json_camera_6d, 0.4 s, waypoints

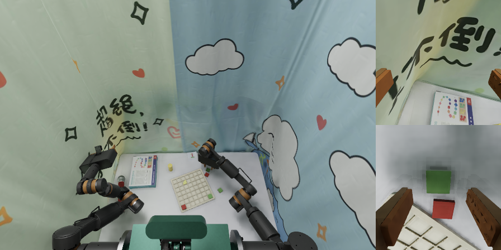R 135 276 1240, 2 65 76, 90 33 -30, 40. L -421 125 983, -5 -43 90, 96 -27 -8, 72. Camera 1174, -2 -64 -76
{"right": {"position": [0.135, 0.276, 1.240], "rotation": [0.444, -0.690, 0.572, 0.896, 0.326, -0.302], "gripper": 0.040}, "left": {"position": [-0.421, 0.125, 0.983], "rotation": [-0.281, -0.862, -0.422, 0.959, -0.273, -0.080], "gripper": 0.072}}

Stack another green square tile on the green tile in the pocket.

{"right": {"position": [0.134, 0.284, 1.248], "rotation": [0.440, -0.691, 0.574, 0.898, 0.324, -0.299], "gripper": 0.039}, "left": {"position": [-0.421, 0.125, 0.983], "rotation": [-0.281, -0.862, -0.422, 0.958, -0.274, -0.080], "gripper": 0.072}}
